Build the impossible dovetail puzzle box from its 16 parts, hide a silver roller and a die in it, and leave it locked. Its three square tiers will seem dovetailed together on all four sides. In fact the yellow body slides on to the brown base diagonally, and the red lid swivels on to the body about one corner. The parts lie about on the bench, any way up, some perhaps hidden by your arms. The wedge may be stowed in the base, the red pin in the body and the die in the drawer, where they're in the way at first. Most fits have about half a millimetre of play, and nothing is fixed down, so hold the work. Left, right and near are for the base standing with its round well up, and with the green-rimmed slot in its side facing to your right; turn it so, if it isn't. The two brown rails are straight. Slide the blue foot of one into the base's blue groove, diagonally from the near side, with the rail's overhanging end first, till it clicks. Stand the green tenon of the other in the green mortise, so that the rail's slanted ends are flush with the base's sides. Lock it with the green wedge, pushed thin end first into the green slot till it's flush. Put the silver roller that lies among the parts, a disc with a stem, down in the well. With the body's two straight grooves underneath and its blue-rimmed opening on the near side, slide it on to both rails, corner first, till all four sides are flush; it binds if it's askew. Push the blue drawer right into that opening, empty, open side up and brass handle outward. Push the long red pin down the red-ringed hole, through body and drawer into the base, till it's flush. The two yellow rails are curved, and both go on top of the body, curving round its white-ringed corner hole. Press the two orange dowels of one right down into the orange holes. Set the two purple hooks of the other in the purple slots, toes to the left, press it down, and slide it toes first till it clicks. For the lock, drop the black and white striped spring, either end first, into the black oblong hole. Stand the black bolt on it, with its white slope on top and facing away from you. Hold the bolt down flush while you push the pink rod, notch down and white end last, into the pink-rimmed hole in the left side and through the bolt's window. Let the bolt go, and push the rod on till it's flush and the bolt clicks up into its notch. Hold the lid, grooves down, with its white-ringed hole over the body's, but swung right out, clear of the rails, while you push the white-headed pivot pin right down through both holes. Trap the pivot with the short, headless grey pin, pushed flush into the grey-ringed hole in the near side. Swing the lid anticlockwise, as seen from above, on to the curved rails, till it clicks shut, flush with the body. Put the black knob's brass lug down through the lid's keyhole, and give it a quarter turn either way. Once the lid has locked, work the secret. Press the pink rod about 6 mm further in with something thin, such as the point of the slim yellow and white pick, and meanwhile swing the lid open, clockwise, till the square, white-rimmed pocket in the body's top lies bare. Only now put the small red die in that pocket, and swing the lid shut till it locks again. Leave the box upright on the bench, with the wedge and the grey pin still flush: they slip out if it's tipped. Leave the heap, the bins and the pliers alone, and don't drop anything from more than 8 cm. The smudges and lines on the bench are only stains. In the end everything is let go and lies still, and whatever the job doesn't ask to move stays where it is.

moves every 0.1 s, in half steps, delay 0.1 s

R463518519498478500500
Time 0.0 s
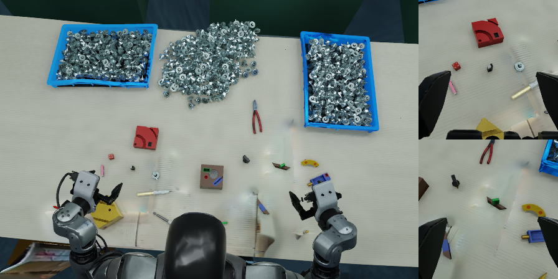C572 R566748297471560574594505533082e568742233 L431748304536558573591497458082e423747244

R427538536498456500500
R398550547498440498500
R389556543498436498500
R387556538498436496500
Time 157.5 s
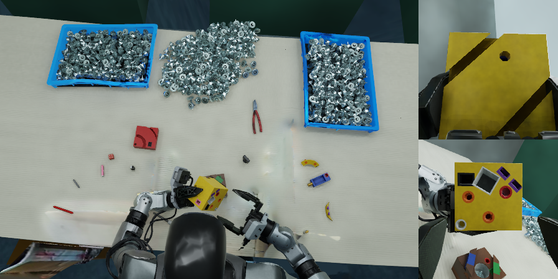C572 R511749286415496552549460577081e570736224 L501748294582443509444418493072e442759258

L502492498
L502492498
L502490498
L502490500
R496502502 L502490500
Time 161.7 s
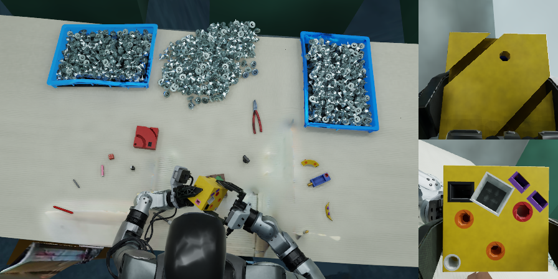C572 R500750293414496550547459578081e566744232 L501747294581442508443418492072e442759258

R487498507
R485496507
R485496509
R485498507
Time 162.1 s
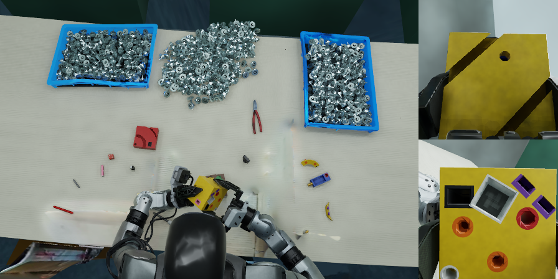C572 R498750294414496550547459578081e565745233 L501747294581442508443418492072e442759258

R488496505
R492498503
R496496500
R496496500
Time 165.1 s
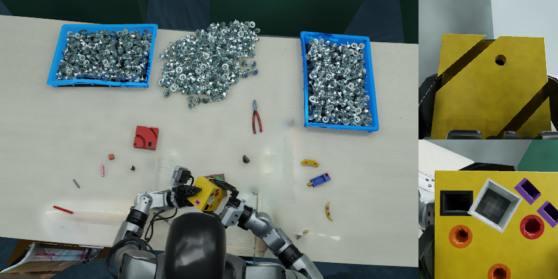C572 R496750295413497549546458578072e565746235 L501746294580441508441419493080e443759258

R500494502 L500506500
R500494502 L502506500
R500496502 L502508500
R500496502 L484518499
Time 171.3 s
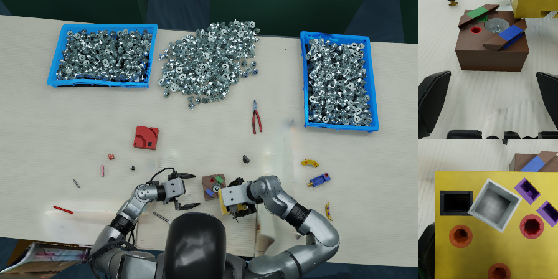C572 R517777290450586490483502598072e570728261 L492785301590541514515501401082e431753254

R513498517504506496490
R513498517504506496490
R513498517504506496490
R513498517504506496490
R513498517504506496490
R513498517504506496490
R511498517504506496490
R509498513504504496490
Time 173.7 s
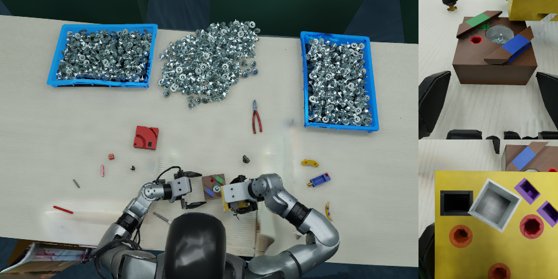C572 R518777293452587493485500599072e570727261 L498786302590540514515501401082e434755256

L510514499
L508512499
L512512499
L512510499
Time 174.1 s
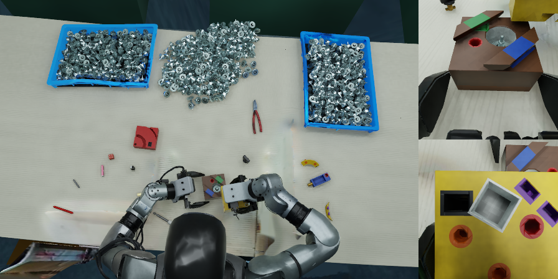C572 R518776293452587493485500599072e570727261 L500787303590540514515501401082e436755257

L512512499
L510512499
L506510499
L502508498
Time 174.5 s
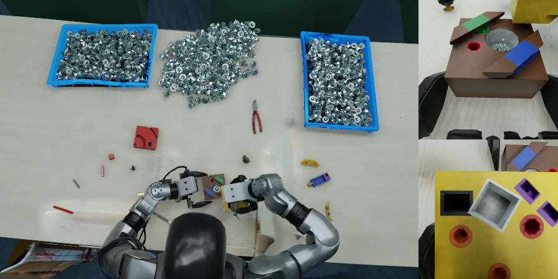C572 R518776293452587493485500599072e570727261 L502788303590541514515501401082e437756258

L500506498
L500504498
L500504498
L500504498
L500504498
L502504498
L500504498
L500504498
L500504498
L500504498
L500504498
L500504498
L500504498
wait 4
L500500500500502500495
L500500500500500500495
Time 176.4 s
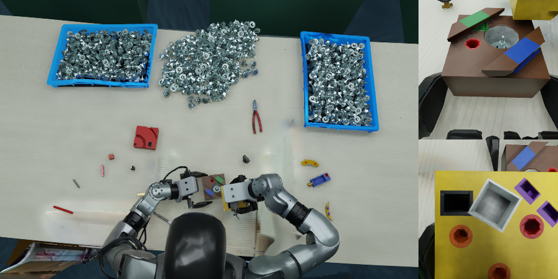C572 R519776293452587493485500599072e570727261 L502789303590541514515500401081e437756258

L500500500500500500495
L502500498500500498495
L502500498500502498495
L502500498500500500495
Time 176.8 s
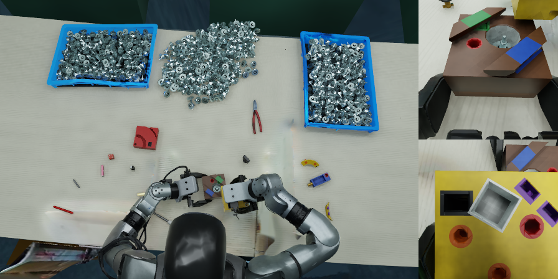C572 R519776293452587493485500599072e570727261 L502789303590541514515501401073e437756258

L500500498500500500495
L500500498500500500495
L500500496500502500495
L500500498500500500509
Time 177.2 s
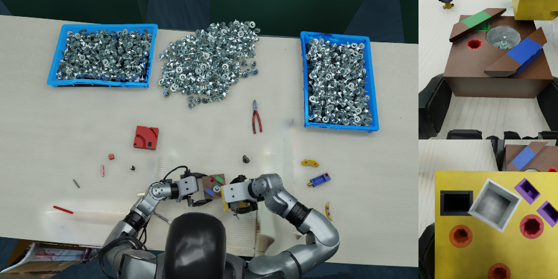C572 R519776293452587493485500599072e570727261 L502789303590541514515501401072e438756258

hold
hold
hold
hold
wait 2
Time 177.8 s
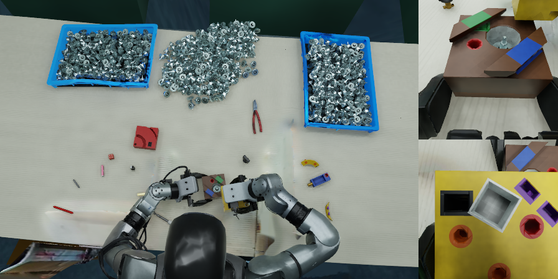C572 R519776293452587493485500599072e570727261 L502789303590541514515501401072e438756258

hold
R498506500
R496510502500500502490
R494514502
R494516502
R496512500
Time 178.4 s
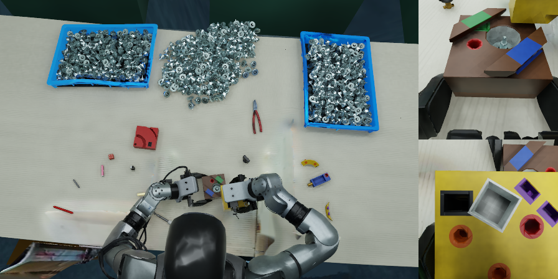C572 R518777293451587493485500599072e569728262 L502789303590541515516501401072e437756258

R498508498
R498504498
R498504496
R498504496
R498504496
R498504496
R498504496
R498504498
R498502498
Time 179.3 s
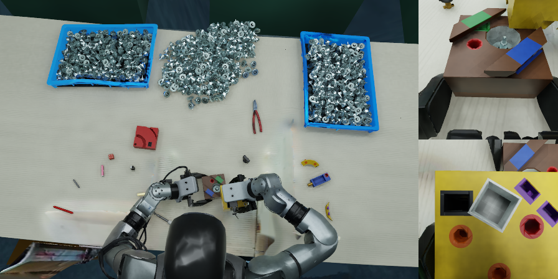C572 R518778294451587493486500599072e569728262 L502789303590541515516501401072e437756258

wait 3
R500502500
R500502500500502502490
hold
hold
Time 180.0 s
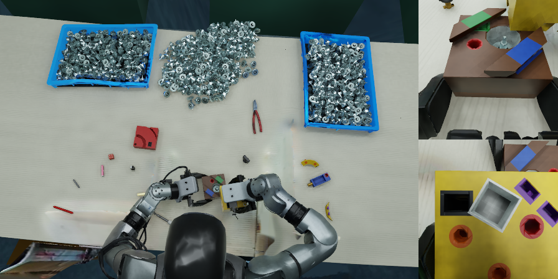C572 R518779293451587493485500599072e569729262 L502789303590541515516501401072e437756258

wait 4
R498502502
R496502504
R493502507
R491502507
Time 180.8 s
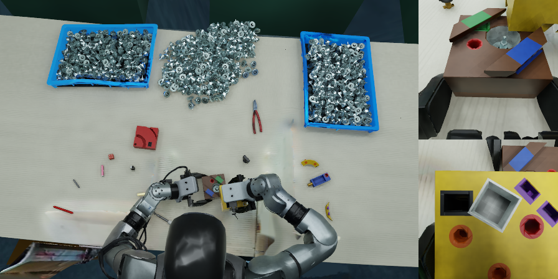C572 R517779294450586494486499599072e569729262 L502789303590541515516501401072e437756258

R491502507
R490502505
R490502505
R491502507
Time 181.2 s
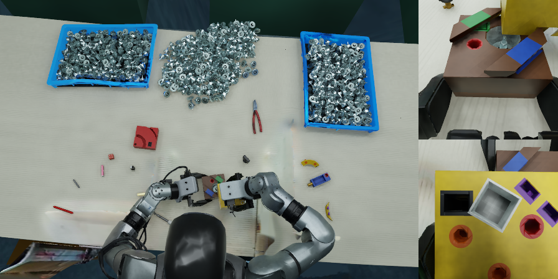C572 R516779295450586493486500599072e568730263 L502789303590541515516501401072e437756258

R492502505
R496502502
hold
hold
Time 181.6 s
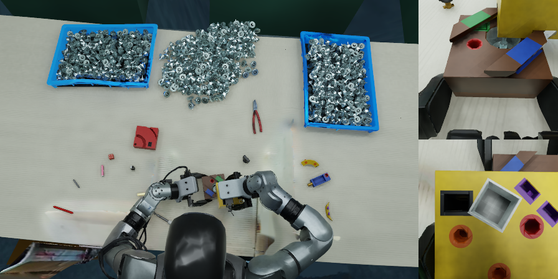C572 R515779296450586493486500599072e567730264 L502789303590541515516501401072e437756258

R494500502500500496490
R490500505
R489498507498500494490
R492498505
R493500507
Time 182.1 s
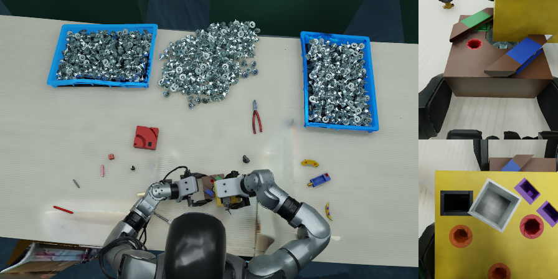C572 R513779297452587493487501599072e565730266 L502789303590541515516501401072e437756258

R491500507
R489500509
R487500509
R485500511
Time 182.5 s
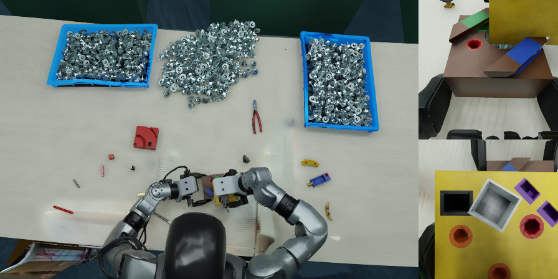C572 R512778297453588492486502599072e564730268 L502789304590541515516501401072e437756258

R485500511 L502500496
R483500511 L503500494
R500500500500500500490 L505498494
R500500500 L507498491
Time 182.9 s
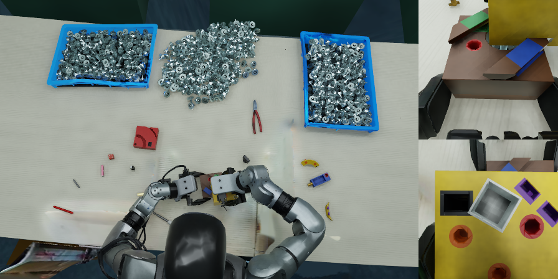C572 R511778298453588491486503599072e563731269 L501789305589542517518502402073e437756258

L509498491
L507498493
L507498493
R500498498 L507498493
R502498498502498504490 L507498493
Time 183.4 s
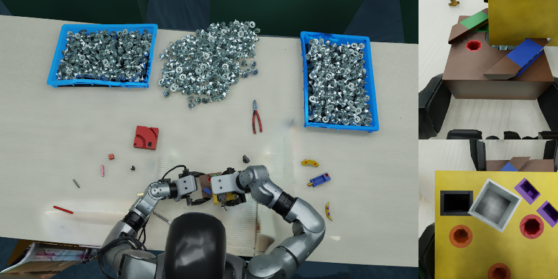C572 R511778298453588491486502599072e563731269 L501789304589542517517502402072e437756258

R504498498 L507498493
R504498496 L505498494
R504496496502498504490 L504500496
R506496496504498506490
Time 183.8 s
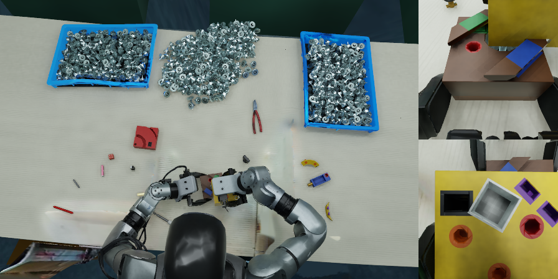C572 R512778298452587492485501599072e564731268 L501789304590541516516501401072e437756258

R504496498
R500496500
R498496502
R498496502
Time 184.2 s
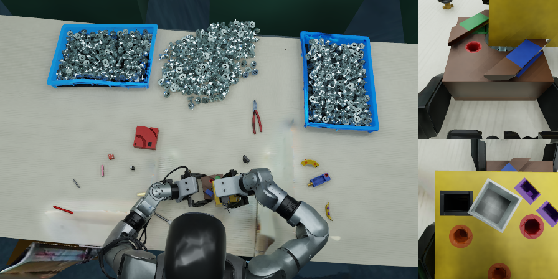C572 R512779297451587492485500599072e565731267 L502789303590541515515501401072e438756258

R498496502
R500496502
R500496502
R500496502
R500496502
R500496502
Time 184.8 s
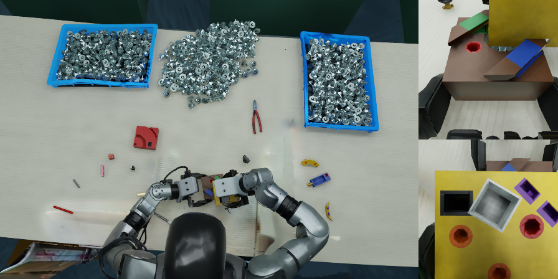C572 R512779297450586492485500599072e565731267 L502789303590541514515501401072e438756258

R500496502
R498496502
R500496502
R500496502
R495498506
R491500509
R489500511
R487500513
R485500513
R485500511
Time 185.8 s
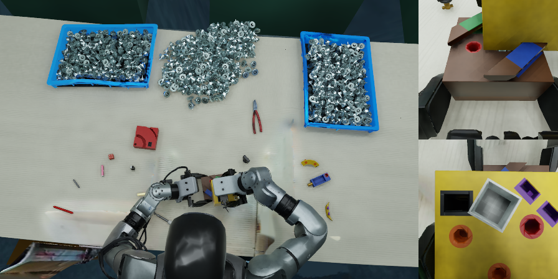C572 R511778298450586492485501599072e564731268 L502789303590541515515501401072e437756258

R485500511
R483500513
R483500513 L502500496
R481500514 L504500496
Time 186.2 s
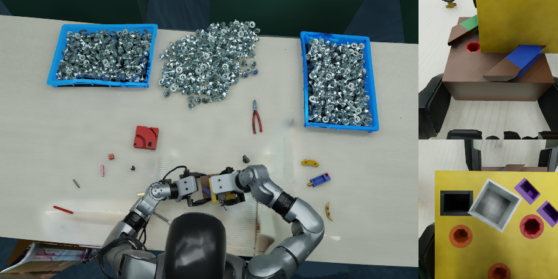C572 R509778299450586491485501599072e562731269 L501789304590541516517502401072e437756258

R500500500500500500490 L504498496
R500500500 L504498496
L506498496
L504498496
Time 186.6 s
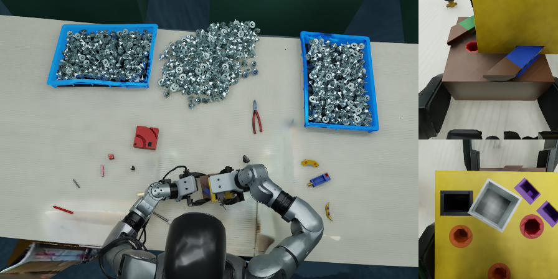C572 R509779300450586492485501599072e562731269 L501789304590541516517502401072e437756258

L504498496
R500500500 L504498496
R502500498 L504498496
R504502496 L504498496
R506502496 L504498496
R506502498 L504498498
R506502498
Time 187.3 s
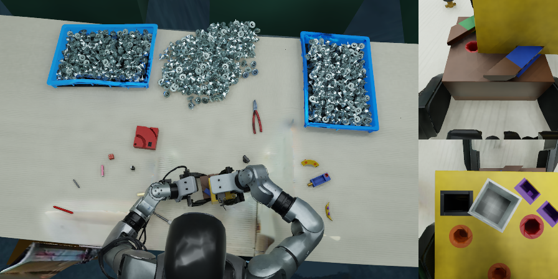C572 R509779299450586492485501599072e562731269 L501789304590541515516501401072e437756258

R504502498
R504502498
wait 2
R498502502
R495502506
R493504507
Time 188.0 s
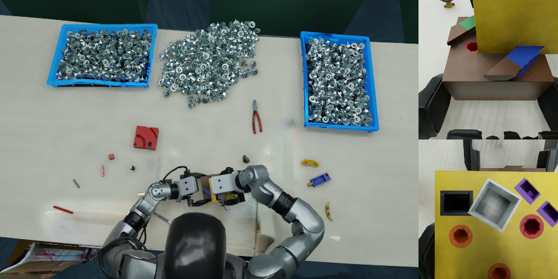C572 R509778299450586492485501599072e562731269 L502789303590541515516501401072e437756258

R489504509
R485504511
R485504511
R485504511
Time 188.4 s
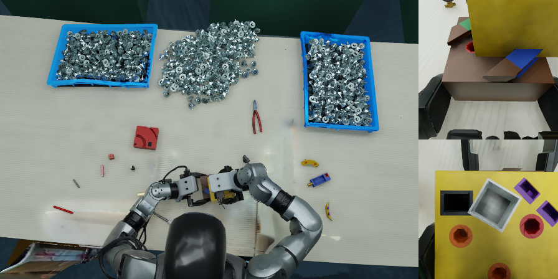C572 R508778300450586490485502599072e561731270 L502789304590541515516501401072e437756258

R485504511
R485504511
R500500500500500500490
R500500500
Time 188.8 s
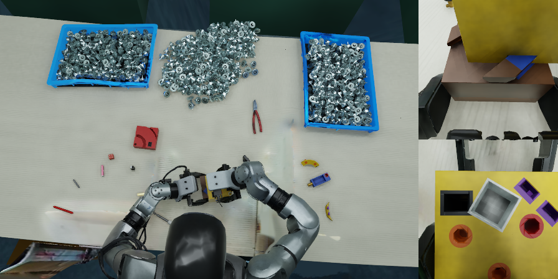C572 R507778301450586490485502599072e560732271 L501789304590541515517501401072e437756258

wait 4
R500500500
R502502500
R504502498
R506502498
R508502495
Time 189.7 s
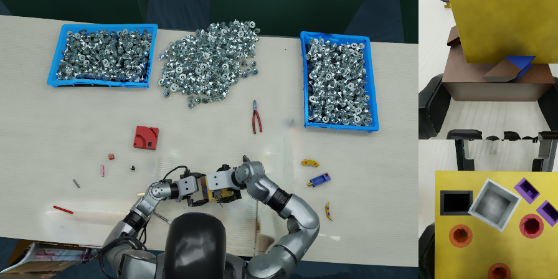C572 R507778301450586490485502599072e560732271 L502789303590541515516501401072e437756258

R510502495
R508502495
R506502498
R506502498
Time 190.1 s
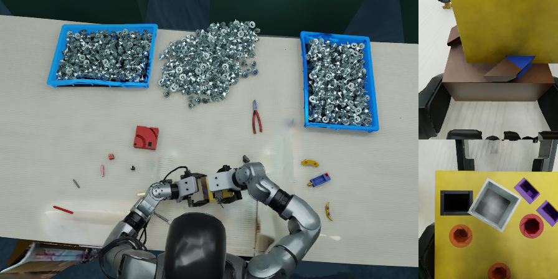C572 R507778300450586491485502599072e560732271 L502789303590541514515501401072e437756258

R506502498
R506502498
R506502498
R506502498
R506502499
R504500500
R504502500
R504502500
R504500500
R504500500
R504500500
R504502500
R504502500
R500502502
R494502504
R493504507
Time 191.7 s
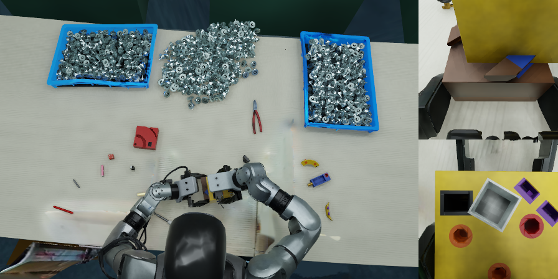C572 R507778300450586491485502599072e560732271 L502789303590541514515501401072e437756258

R489504509
R487504509
R485504509 L502502496
R483504509 L503500494
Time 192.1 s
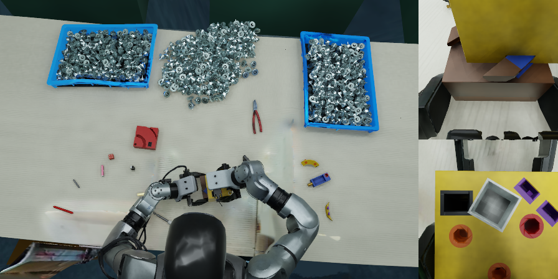C572 R507778301450586490485503599072e559732272 L501789304590541516517501401073e437756258

R481504510 L505500492
R500500500500500500490 L507500491
R500500500 L509500489
L509500489498504498500
